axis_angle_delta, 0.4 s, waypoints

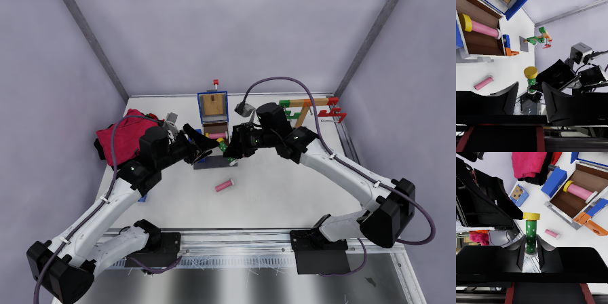R 244 18 258, 27 82 -50, 63 -54 -56, 22. L 253 75 278, 65 -68 -34, -3 -47 88, 55. Camera -114 14 860, 51 1 -86, -1 -100 -2

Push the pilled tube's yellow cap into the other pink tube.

right position: 0.0 0.0 0.0; gripper: 0.0
left position: 1.9 -1.3 -0.1; rotation: -0.77 -0.39 0.51 1.7; gripper: 5.4
